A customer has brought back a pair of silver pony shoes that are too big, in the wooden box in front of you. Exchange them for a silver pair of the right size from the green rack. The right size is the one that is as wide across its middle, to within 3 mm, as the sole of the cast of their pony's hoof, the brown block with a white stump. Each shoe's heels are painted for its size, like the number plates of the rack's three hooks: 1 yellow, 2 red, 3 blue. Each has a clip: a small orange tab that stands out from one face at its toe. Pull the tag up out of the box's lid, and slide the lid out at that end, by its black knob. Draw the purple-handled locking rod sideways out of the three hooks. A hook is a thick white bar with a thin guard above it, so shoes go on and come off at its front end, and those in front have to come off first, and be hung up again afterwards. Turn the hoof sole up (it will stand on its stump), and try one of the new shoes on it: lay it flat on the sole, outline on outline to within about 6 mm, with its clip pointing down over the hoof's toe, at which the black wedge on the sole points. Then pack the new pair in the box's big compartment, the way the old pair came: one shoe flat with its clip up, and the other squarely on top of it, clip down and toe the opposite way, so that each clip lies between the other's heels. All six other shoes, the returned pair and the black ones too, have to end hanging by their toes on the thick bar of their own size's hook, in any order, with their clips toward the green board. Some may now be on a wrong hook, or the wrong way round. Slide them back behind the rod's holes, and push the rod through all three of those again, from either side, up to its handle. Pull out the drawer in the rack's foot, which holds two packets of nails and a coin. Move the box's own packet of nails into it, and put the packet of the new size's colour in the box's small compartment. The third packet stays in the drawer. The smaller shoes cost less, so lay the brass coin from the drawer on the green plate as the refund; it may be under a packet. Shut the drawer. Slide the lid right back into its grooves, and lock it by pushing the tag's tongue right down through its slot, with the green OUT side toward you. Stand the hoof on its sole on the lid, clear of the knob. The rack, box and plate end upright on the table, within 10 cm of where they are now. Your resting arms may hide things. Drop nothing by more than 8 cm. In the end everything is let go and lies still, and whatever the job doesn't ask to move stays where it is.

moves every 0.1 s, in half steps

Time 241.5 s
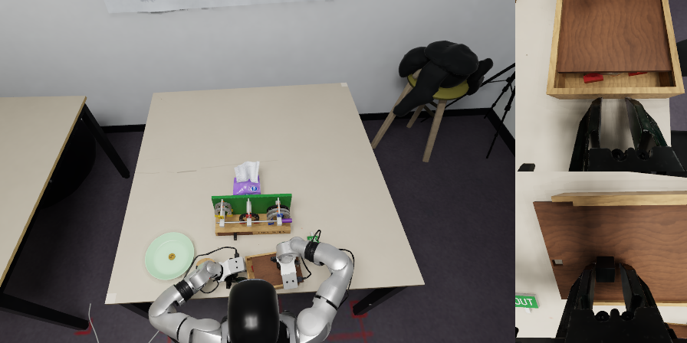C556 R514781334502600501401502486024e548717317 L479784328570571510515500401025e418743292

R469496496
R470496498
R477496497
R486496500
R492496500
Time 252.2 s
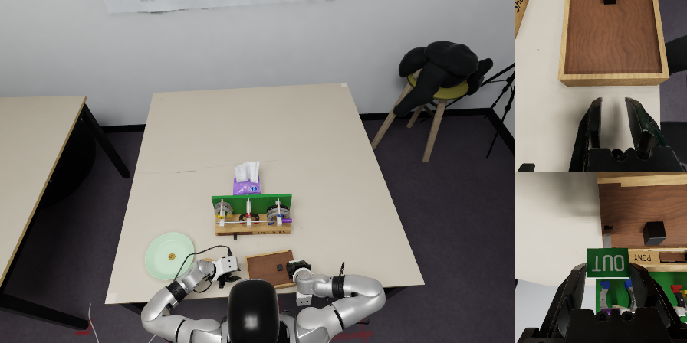C556 R524770336491577564401499487043e567716297 L473779328570571511515500401025e415738289

R499502496
R497502497
R499502496
R499502496
R499502496
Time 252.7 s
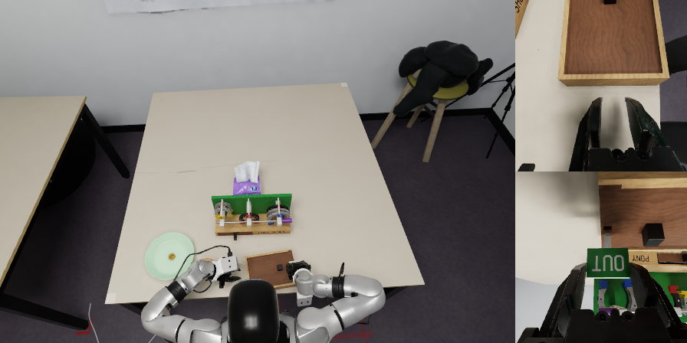C556 R523770335491576564401500486043e567717297 L473779328570571511515500401025e415738289

hold
hold
hold
hold
R501506501499502501490
R501510501
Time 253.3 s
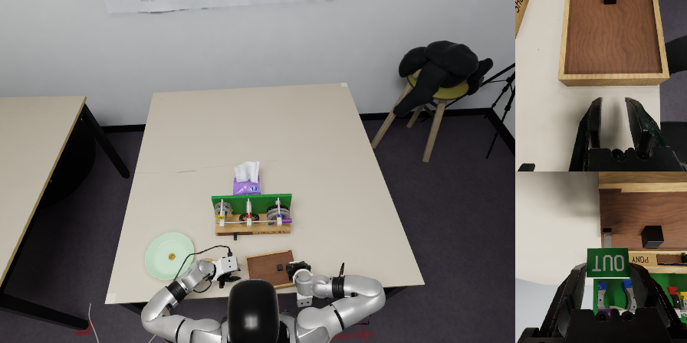C556 R524771335491577563401500486043e567717297 L473779328570571511515500401025e415738289

R501514504
R500516506
R498520504
R500524503
R500524503
